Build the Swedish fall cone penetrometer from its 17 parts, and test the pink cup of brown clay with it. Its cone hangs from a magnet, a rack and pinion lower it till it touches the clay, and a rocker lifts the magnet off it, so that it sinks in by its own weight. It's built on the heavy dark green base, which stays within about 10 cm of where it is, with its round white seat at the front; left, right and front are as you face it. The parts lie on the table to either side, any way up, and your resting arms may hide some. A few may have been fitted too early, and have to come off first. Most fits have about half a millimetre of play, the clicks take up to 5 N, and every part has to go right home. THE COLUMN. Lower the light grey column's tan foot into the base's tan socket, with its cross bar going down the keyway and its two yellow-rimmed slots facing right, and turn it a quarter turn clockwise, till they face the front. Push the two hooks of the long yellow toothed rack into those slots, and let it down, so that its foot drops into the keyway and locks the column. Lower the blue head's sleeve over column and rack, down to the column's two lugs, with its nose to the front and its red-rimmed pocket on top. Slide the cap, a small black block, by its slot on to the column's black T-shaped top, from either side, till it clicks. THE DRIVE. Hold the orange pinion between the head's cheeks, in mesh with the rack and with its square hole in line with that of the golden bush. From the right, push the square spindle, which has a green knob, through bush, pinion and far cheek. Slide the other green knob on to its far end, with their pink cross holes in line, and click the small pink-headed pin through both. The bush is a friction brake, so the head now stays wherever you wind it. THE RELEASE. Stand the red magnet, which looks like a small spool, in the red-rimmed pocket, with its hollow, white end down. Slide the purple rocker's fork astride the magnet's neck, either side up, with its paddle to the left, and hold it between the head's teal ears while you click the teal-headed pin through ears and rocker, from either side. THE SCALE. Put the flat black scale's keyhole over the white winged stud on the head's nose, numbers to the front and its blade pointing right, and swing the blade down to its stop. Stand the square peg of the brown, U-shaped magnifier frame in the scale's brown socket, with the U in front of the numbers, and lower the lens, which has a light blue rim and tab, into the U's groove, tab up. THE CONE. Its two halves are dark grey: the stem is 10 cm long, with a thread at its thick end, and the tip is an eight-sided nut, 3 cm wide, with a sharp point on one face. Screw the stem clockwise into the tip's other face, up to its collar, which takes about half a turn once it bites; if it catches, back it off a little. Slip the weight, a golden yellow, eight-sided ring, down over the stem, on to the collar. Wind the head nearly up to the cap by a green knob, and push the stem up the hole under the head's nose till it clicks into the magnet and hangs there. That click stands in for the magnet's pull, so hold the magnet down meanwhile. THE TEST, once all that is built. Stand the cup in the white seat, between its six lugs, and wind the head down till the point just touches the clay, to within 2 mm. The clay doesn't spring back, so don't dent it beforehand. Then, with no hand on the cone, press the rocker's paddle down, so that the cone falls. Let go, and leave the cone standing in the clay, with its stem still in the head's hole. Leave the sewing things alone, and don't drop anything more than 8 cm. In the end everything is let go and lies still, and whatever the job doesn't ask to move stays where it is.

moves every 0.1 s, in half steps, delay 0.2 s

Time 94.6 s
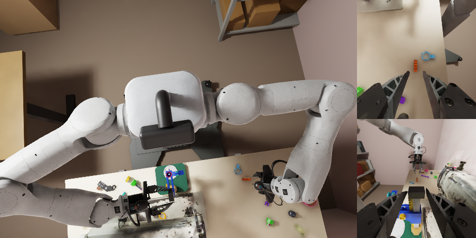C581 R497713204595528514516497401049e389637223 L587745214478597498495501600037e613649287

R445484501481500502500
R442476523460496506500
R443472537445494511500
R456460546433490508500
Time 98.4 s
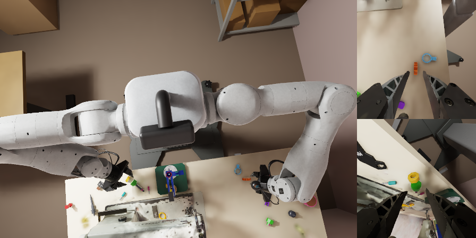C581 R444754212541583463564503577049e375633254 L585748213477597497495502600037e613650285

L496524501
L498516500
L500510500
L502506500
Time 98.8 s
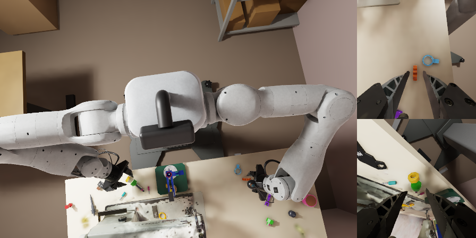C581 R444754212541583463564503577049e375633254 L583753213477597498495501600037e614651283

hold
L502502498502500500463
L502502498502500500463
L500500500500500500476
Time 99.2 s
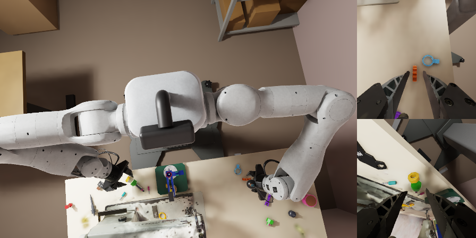C581 R444754212541583463564503577049e375633254 L583754214477597498495501600037e614651282

L498500500500500500492
L500500500500500500492
L500500500500500500492
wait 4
R502504498 L500494500
R505510495 L498488500
R510518490 L498478498
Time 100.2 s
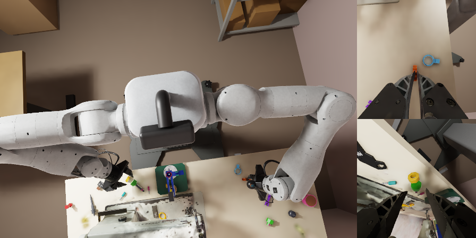C581 R444754212541583463564503577049e375633254 L583754213477597498495501600009e614651282

R513524486 L499472496
R515526487 L501466496
R517526487 L501464496
R513522488 L501468496
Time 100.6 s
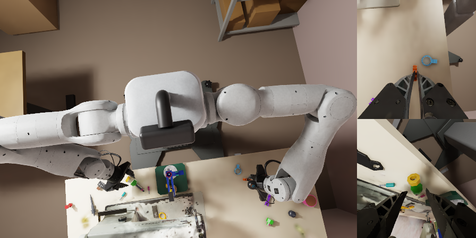C581 R445757211541584463564503577049e374638254 L583752214477597499495500600009e614651283

R510516492 L499474496
R507510495 L499486496
R505504497 L501492496
L500496498
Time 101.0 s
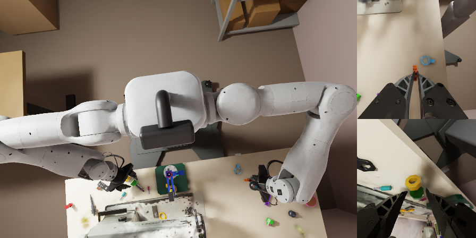C581 R447762208541583463564503577049e373646255 L583746214477597499495500600009e614650285

hold
R504500499502500498460
R504500499502500498460
R500500498500500500464
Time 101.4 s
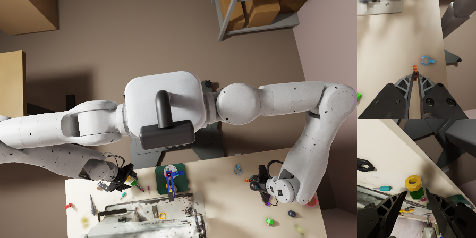C581 R447762208541583463564503577049e373647255 L583745214477597499495500600009e613650285

R500500500500500500472
R502500500500500500472
R502500500500500498472
hold
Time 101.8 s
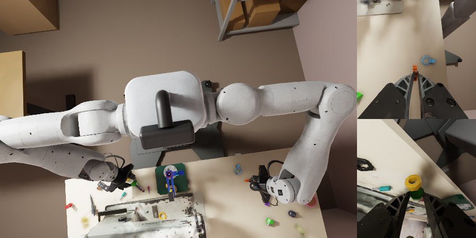C581 R448762208541583463564503577030e373647255 L583745213477597498495501600009e613650286

hold
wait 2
R500496500 L484494501498506500492
R500490500 L467488499496514497492
R504472501500498500490 L436482501493528494492
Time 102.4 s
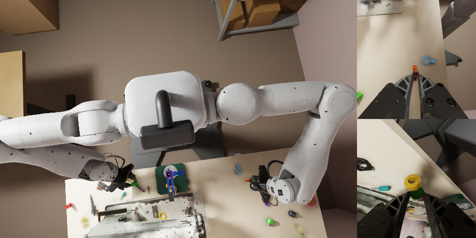C581 R448762208542583463564502577030e373647255 L583745213477597498495501600009e613650286

R506460499500496500490 L412478500491540492491
R517446495498482498490 L394474500491548492492
R526438495501470496490 L390470499491550492492
R535434491499454494490 L387464501491550494492
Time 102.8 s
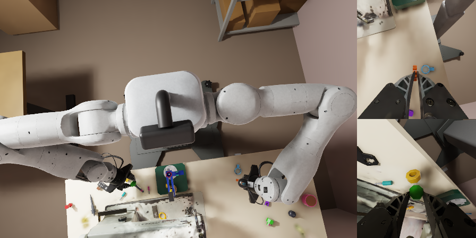C581 R448757209543584465561501579030e374641255 L569741214481598498517505598009e613650282

R543434489498440491490 L388460499491550494492
R544436485494436489490 L390458499491550492491
R545436481491438486490 L388456499491550492491e475522397
R546442483491444484490e496540491 L388456499491550492492e463520386
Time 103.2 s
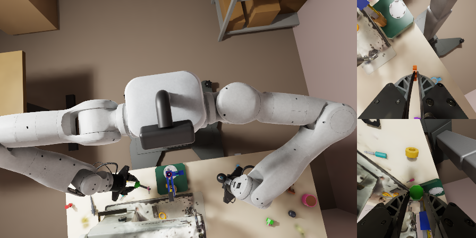C581 R456744209557581485529497596030e375635255 L548734215486599499549508587009e612652268

R546446485492450482490e493564492 L385460502495550493492
R540464492493466486490 L387458501496550491491
R539476490494480491490 L388456497493550492492
R529488496497490495490 L388456497495550493492
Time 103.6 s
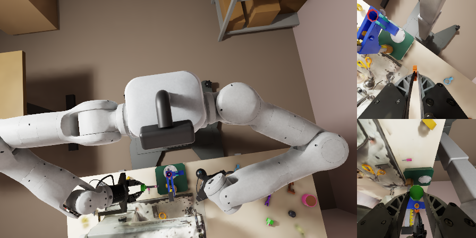C581 R465734208566575505492500600030e374643254 L529727215492600499573507568009e606654250

R522492494 L388456499495550493492e392450393
R508498500 L392460498495546493492e388442409
R504496501 L405464496496544491492
L429484497497532493492
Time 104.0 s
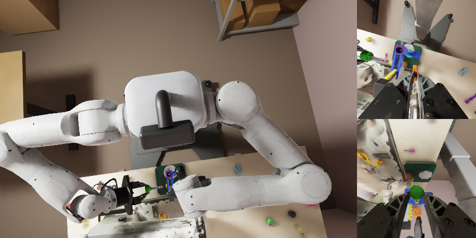C581 R470731207569572509484503599030e374654254 L505717216496600498593504536009e586649225

L449500498499522496492
L476512499498510498492e466462489
L492516498e482454498
L506510493
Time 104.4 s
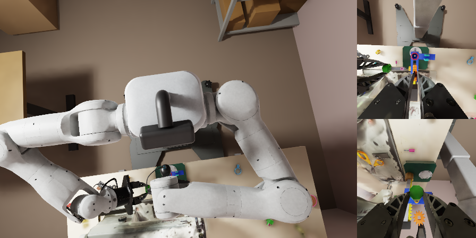C581 R470731207569572509484503599030e374654254 L493714215500600497599501517009e571644216

L502504498
hold
hold
L500504502500502498491
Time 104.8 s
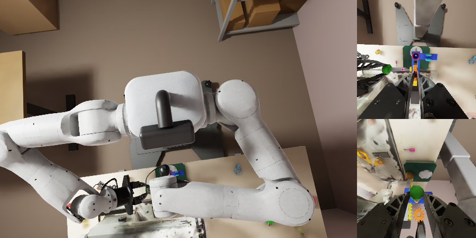C581 R471731207569572509483503599030e374654254 L492716215500600497599501517009e570638216

L502508502500504498491
L502508500e489466502
L500508498e489456504
L504506493
L503506496
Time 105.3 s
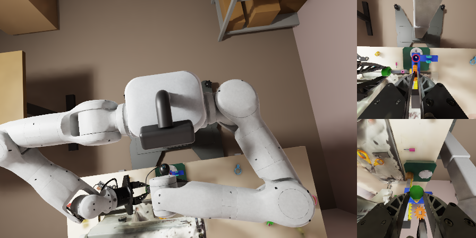C581 R471731207569572509483503599030e374654254 L491717216500600497599500515009e569636216

L500504498e491482502
Le491482502
hold
hold
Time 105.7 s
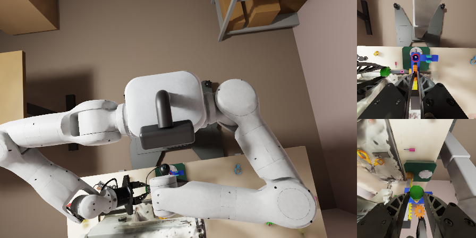C581 R471731207569572509483503599030e374654254 L492718215500600497599500515009e568632216

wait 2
L500500498498498498491
L502500498499498496491
hold
Le491482502
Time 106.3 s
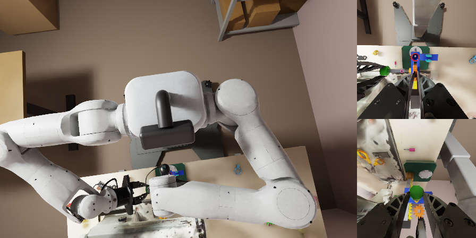C581 R471731207569572509483503599030e374654254 L492718215502600496599499515009e567630216

Le491484502
hold
hold
hold
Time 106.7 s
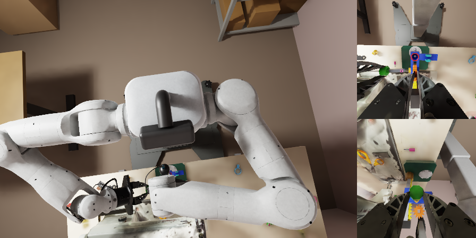C581 R471731207569572509483503599030e374654254 L492718215503600496599498515009e566628217

hold
hold
hold
hold
hold
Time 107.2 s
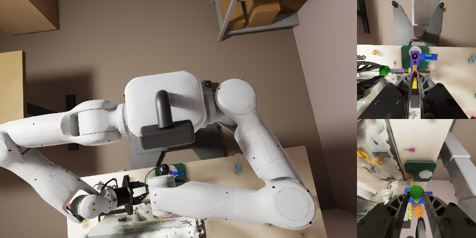C581 R471731207569572509483503599030e374654254 L492718215503600496599498515009e566628217

L500500500
L498500502499500504491
L498502502
L502506500e501484506
L500510500e497482505
L502508500
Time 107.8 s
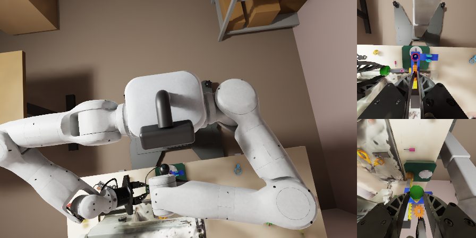C581 R471731207569572509483503599030e374654254 L492718215501600496599500516009e566628217

L500508502
L500510500
L500512500
L500514500
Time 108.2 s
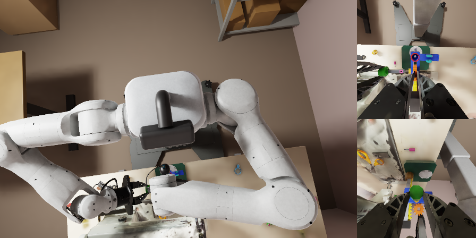C581 R471731207569572509483503599030e374654254 L492719215501600496599499516009e565626217

L498512500
L498508500
L498508500
L498510500e498494502
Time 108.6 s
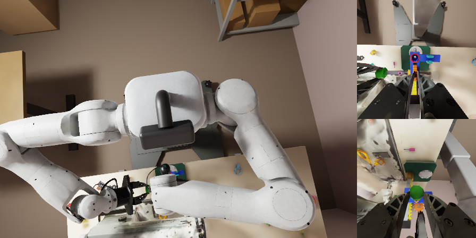C581 R471731207569572509483503599030e374654254 L492722215501600496599499516009e565627217

L500510500e498496502
L500506500
L498506500
L498508498
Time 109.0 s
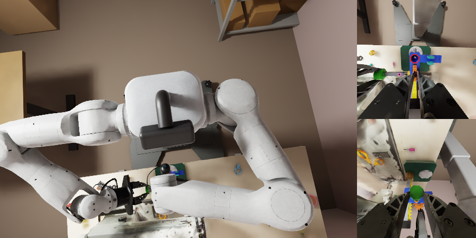C581 R471731207569572509483503599030e374654254 L492723215501600496599499516009e564627216

L501508496
L501508496
L498506498
L499504496
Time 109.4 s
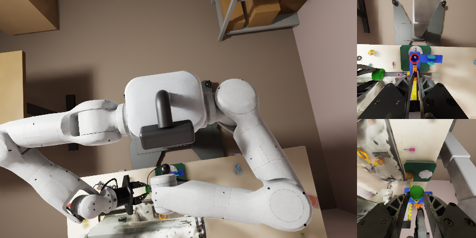C581 R471731207569572509483503599030e374654254 L492725215501600496599499516009e564627216

L499502494
L500502492
L500502492
L499502496
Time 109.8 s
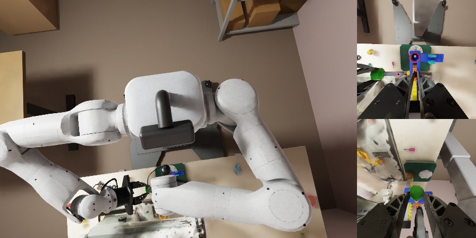C581 R471731207569572509483503599030e374654254 L492725214501600496599499516009e564628216

hold
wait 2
R504500501 L500500500
R506500501 L500498500502500502492
R505500503
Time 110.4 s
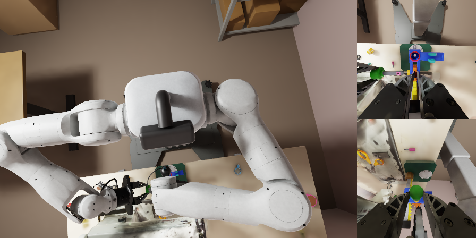C581 R471731207569572509484503599030e374654254 L492726213501600496599499516009e564628216

R505500503498500498490 L500500500502500502491
R505500503 L500502500503500505491
R505502505
R503502505
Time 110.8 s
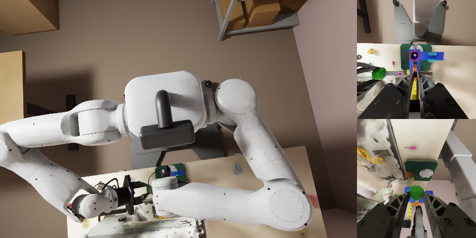C581 R472731207570571508484505599030e374654254 L492726213500600496599500516009e565628216

hold
hold
hold
hold
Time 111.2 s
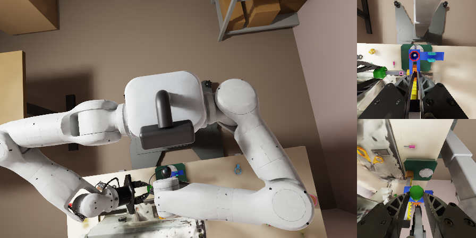C581 R472731208570571508484504599030e374655254 L492726213499600498599502516009e566629216

hold
R500500500502498498490
R502500498
R504500493
R505500497
R504500499
R506498499
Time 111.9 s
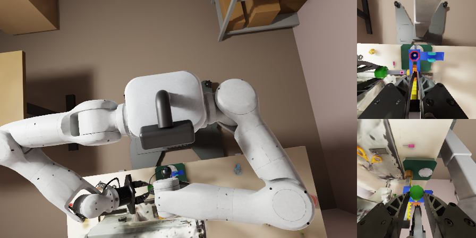C581 R473731208570571510483503598030e374657254 L492726213498600498599502516009e566629217

R508498502
R510496502
R508498502
R508498502
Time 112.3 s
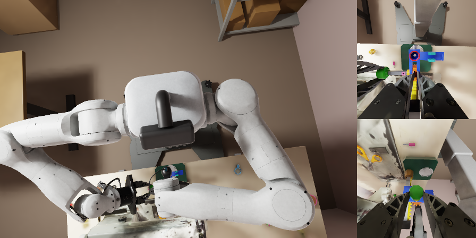C581 R474731208570571509483503599030e374659254 L492726213498600498599502516009e566629217

R509498504
R509498504
R510498502
R510498502
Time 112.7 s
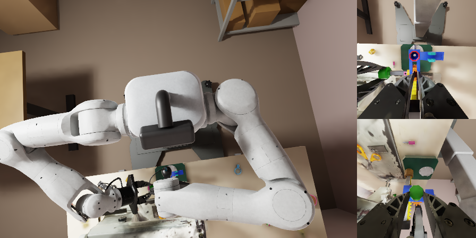C581 R475731208570571509483504599030e375660254 L492726213498600498599502516009e566629217

R508498502
R507498504
R509498504
R508498502
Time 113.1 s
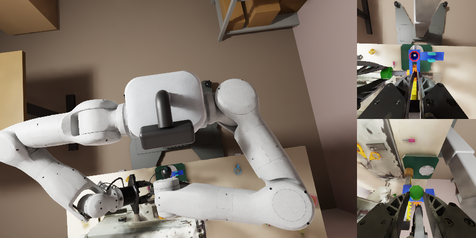C581 R477731208570571509483503599030e375662254 L492726213498600498599502516009e566629217

R504498501
hold
hold
hold
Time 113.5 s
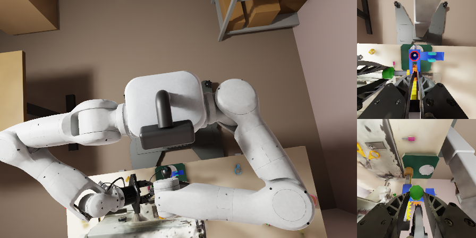C581 R478731209570571509483504598030e375663254 L492726213498600498599502516009e566629217

L498498500500500500517
R500500500 L498496500500500500517
L498496500500500500514
hold
R502500500 L500494500
R506500501 L500490500
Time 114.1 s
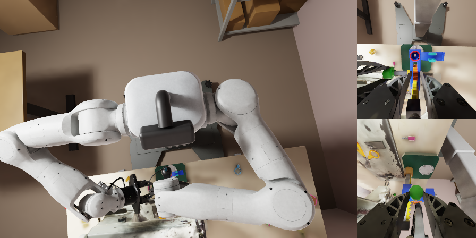C581 R478731209570571510483503598030e375664254 L492726213498600498599502516025e566629217

R508500502 L500476500
R510498502 L500466500
R509498504 L500460498
R511498504 L500458500
